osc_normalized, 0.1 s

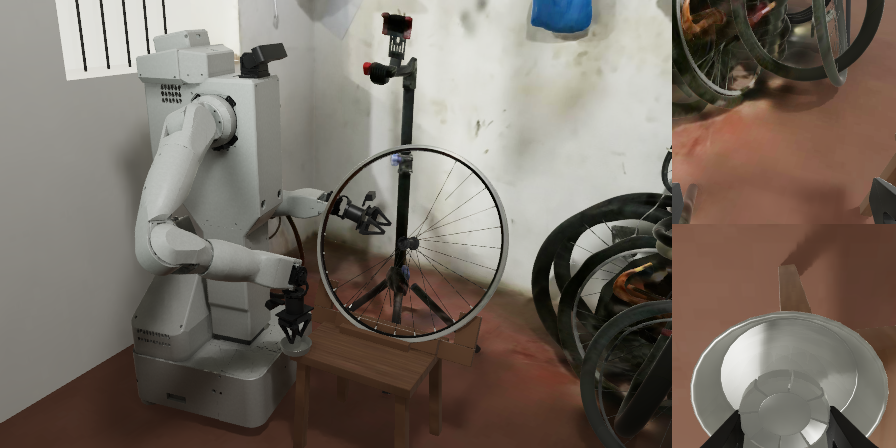R 313 -211 410, 0 -1 -100, 27 96 -1, 39. L 451 263 620, 94 3 -33, 2 -100 -2, 89. Camera 992 -1639 1353, -34 88 -34, 93 36 0

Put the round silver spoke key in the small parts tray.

[-0.007, -0.001, -0.025, 0.000, 0.000, 0.000, 0.35, 0.000, 0.000, 0.000, 0.000, 0.000, 0.000, -0.98]
